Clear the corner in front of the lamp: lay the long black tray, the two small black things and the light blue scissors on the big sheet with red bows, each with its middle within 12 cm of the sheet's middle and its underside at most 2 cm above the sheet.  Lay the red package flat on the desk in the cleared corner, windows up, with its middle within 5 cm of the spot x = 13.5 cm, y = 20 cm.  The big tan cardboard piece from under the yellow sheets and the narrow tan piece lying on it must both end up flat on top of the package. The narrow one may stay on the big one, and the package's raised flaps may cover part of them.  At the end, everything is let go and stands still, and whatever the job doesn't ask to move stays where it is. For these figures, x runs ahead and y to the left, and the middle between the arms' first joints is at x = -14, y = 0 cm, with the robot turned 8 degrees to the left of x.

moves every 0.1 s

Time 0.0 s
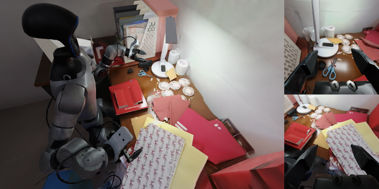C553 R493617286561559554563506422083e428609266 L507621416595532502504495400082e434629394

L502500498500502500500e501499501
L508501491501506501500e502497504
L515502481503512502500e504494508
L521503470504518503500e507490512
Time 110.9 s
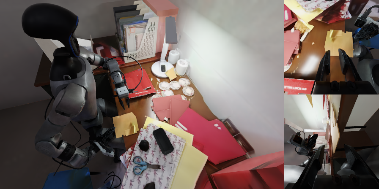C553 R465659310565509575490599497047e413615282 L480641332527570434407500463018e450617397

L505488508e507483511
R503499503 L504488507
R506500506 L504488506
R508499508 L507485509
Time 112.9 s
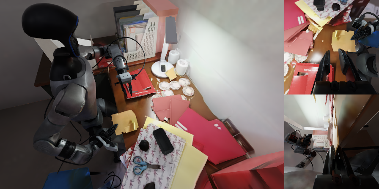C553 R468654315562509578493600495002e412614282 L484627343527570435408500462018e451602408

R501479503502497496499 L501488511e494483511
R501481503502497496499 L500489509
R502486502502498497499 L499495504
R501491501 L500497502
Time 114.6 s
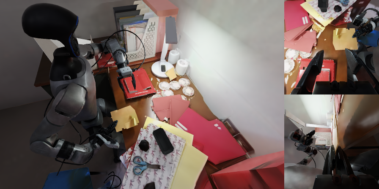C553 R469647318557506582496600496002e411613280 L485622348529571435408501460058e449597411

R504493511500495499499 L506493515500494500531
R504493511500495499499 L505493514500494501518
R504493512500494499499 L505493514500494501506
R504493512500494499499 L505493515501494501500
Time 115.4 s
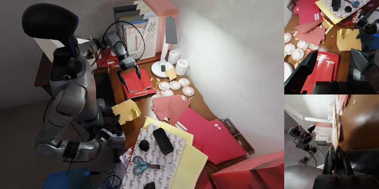C553 R472643325546506588499600494002e415615279 L488617358537571441415501448082e444592415

R504492512500495499499 L504495516500495501500e489489506
R504492512500494500499 L504495515500495501500
R504492512500494499499 L503496515500494501500
R504492512501494499499 L504495516500494501500
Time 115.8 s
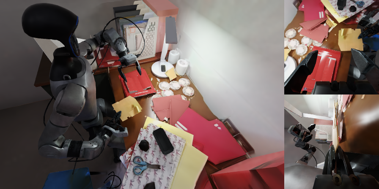C553 R473641328541506591500600494002e418616278 L490615363541572443418501442082e441589417

R504493512501495499499 L504494516500494500500
R503493513500494500499 L503495516500495500500
R503493513500494500499 L502495518500495500500
R503492514501494499499 L502497519500494500500
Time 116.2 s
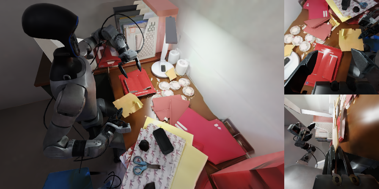C553 R474639332535506593500600493002e421618278 L490614368543572445421500439082e438587418

R504493514501494499499 L503497519500494500500
R504493514500494499499 L502497518500494500500
R503493514500494500499 L503496519500494500500
R503492515501494500499 L502497519500494500500
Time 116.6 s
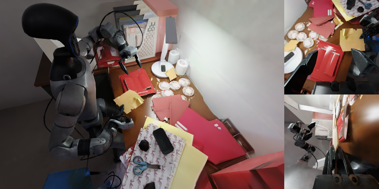C553 R476637337529507596501600493002e425620278 L490612374546572448425500433082e433586419

R503492514501494499499 L503497518500495500500
R503493514501494499499 L501498518500495500500
R503495515500495500499 L500499519500495500500
R503495516501495500499 L499499520500495500500
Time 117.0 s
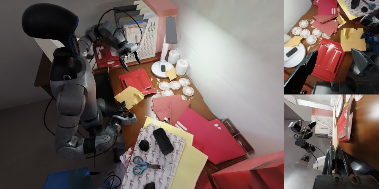C553 R477636341522507597503600493002e430622278 L490611380548572451429500430082e429584419

R503495516501495500499 L500498520500495499500
R503495517501495500499 L500498520500495499500
R503494517501495500499 L499499519500495499500
R503494517501495500499 L499499519500496499500
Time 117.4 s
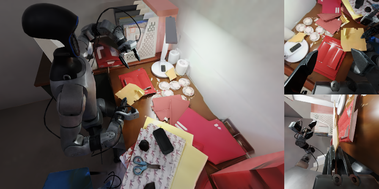C553 R478634346517507598503600492002e435624280 L489611386551572453432499426082e425583420

R503494516501495500499e513509512 L499498519500496499500
R503495516501495500499e512509514 L499498519500496499500
R502496516501495500499 L498499519501496499500
R503497516500495500499 L498500519501496499500
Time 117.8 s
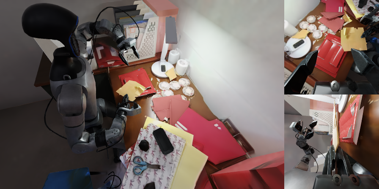C553 R479634351512507599503600493002e438627284 L488611391553571454435499424082e421581419

R502497517500495500499 L498499519500496499500
R502496518501495500499 L497499520500496499500
R502496518501496500499 L497499520500496499500
R503496518501496500499 L497499520501496499500
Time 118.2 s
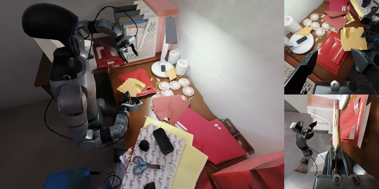C553 R480634357507508599503600492002e443628287 L487611398556571456439499421082e416578418

R503496517501496500499 L498498519501497499500
R503496517501496500499e511505518 L497499519501496500500
R503495518501496500499e511505520 L496501519500496500500
R502496518501495499499 L495502520500496501500
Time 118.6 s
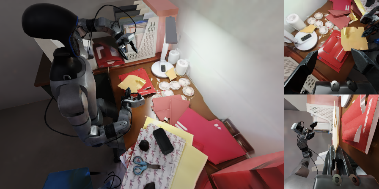C553 R482633362503507600502600493002e447630292 L486610403558570459441501419082e414575417

R503498516499495499499 L496501519500496500500
R502498518500495499499 L496501520500496500500
R502498519500495499499 L495502521500495501500
R502497519500495499499 L495501520499496500500
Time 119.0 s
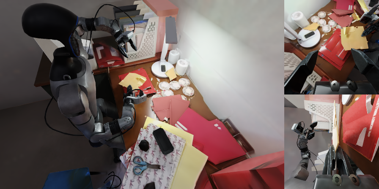C553 R483633367498507600503600493002e451630296 L485610409560570460444500417082e413574416

R502498518500496499499e510501519 L495501519500496501500
R502498518500496499499e510501520 L496501513500497501500
R502498518499495499499 L497502508
R503499518498495498499 L497503505
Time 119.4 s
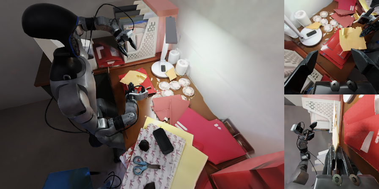C553 R484632372494508600502600493002e455630301 L485610412561569461446500416082e412573416

R502497520499495498499 L497502505
R501498521500495498499 L497502505
R502497521500495499499 L497502505
R502497521500495499499 L498501503
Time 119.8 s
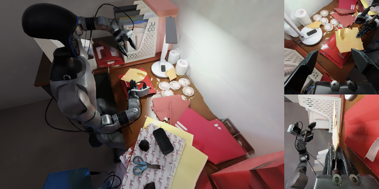C553 R485633378490508599502600492002e459629305 L484610413560570462447500415082e412573416

R501496516500496499499 L499501502
R499498516499496498499
R498498518499497498499e506496517
R499498522498496498499e507495520
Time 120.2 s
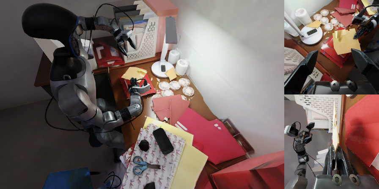C553 R485633382487509599502600491002e461628308 L484611413560570462447500415082e412572416

R500498521498497498499
R501500520497497498499
R499499520498497498499
R498498520498496498499
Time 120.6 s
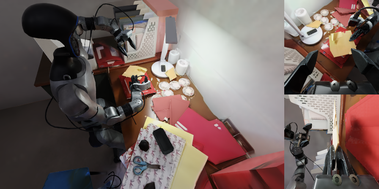C553 R486634388485512598501599488002e464627313 L484611413560570462447500415082e412572416

R498498517499497498499
R498501512498497497499
R498504508497498497499
R498505506497498496499
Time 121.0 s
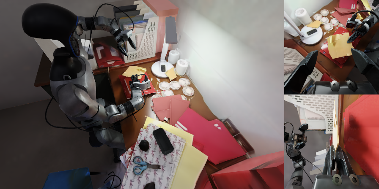C553 R485636390483515597501599485002e465625315 L484611413560570462447500415082e412572416

R499504505497498496499
R498504505497498496499
R499503505497498496499
R499501506498498496499
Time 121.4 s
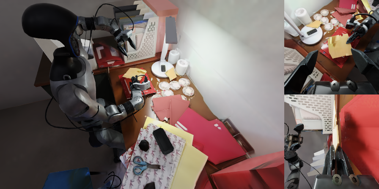C553 R485640390484519597502598481002e465625315 L484611413560570462447500415082e412572416

R499501506498498497499
R500500505498498497499
R500500505498498496499
R499500506498498496499
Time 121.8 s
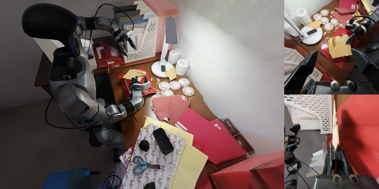C553 R485642390483522596502598478002e466625315 L484611413560570462447500415082e412572416

R499500506498498496499
R500499506499498496499
R499498506499498496499
R500498505500498496499
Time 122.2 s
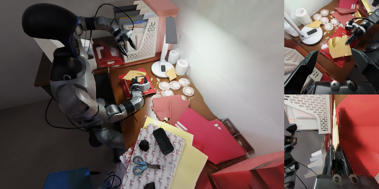C553 R485644390483524596502597476002e466625315 L484611413560570462447500415082e412572416

R500499505500498497499
R499500505500498497499
R500499506500498497499
R500498506501498496499
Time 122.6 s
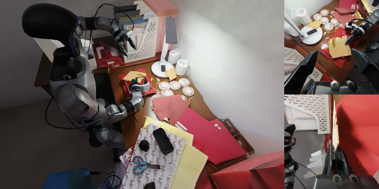C553 R485645390483524596502597476002e466625315 L484611413560570462447500415082e412572416

R500497505500498496499
R500495505500498496499
R500494505500498497499
R500494505501498497499
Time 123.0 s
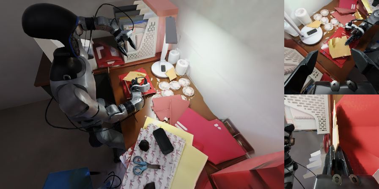C553 R485646391483525595503597476002e466625315 L484611413560570462447500415082e412572416

R500494505501498497499
R500496504
R500498503
R500498502
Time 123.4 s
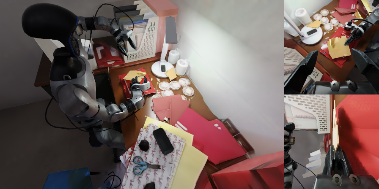C553 R485645391482524595505597476002e467624315 L484611413560570462447500415082e412572416

hold
hold
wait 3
R499500500500500500540
R499500500500500500540
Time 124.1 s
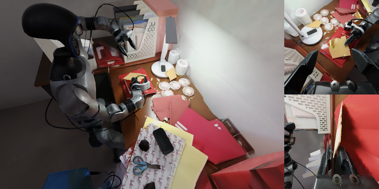C553 R485644392482524595505597476013e467624316 L484611413560570462447500415082e412572416

R500500500500500500540
R500501500500500500522
R500501500500500500508
hold
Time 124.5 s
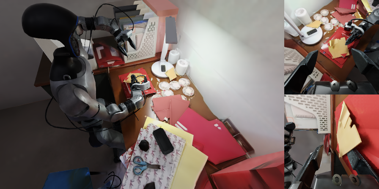C553 R485644392482524595506597477054e467624316 L484611413560570462447500415082e412572416

hold
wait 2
R501501498493499497500
R501503496487499493500
R501499495485498492500
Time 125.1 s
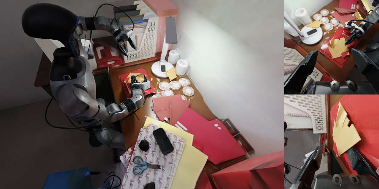C553 R485646391483536592511593465054e467624316 L484611413560570462447500415082e412572416

R500498496485497492500
R500500495484497492500
R501499495484497491500
R501497491488497492500
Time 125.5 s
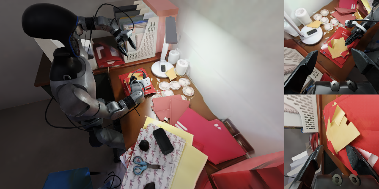C553 R486647389485556582522582448054e467623318 L484611413560570462447500415082e412572416

R501497487492496493500
R503491489499496495500
R506488491503496495500
R507484494505496496500
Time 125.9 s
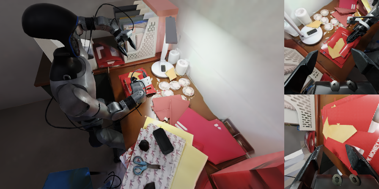C553 R488646385486560579530578446054e469623317 L484611413560570462447500415082e412572416

R505484495505497496500
R505483498506497498500
R506483499508497498500
R507482500509497498500
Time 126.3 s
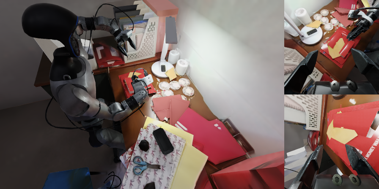C553 R489640384485554583535581453054e471621316 L484611413560570462447500415082e412572416

R507483499508498498500
R508484499507498498500
R506489499505499498500e508495493
R503495500e505497494
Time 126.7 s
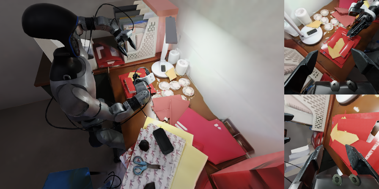C553 R492636383485549586538583459054e474620314 L484611413560570462447500415082e412572416

R500498501
R499496502
R500496501
R500497500
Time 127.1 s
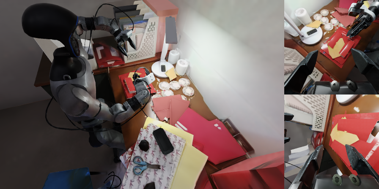C553 R491636384485549586538583460054e474620313 L484611413560570462447500415082e412572416

R501497500
R501498499
hold
hold
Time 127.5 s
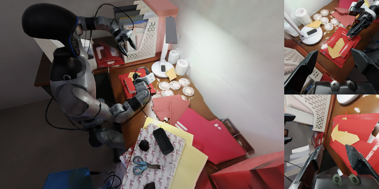C553 R492635384485548586538584460054e474620313 L484611413560570462447500415082e412572416

hold
hold
hold
hold
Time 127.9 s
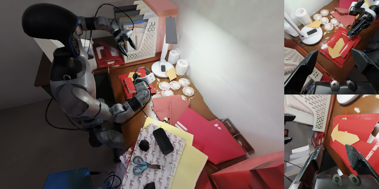C553 R492635384485548586538584460054e474620313 L484611413560570462447500415082e412572416

hold
hold
hold
hold
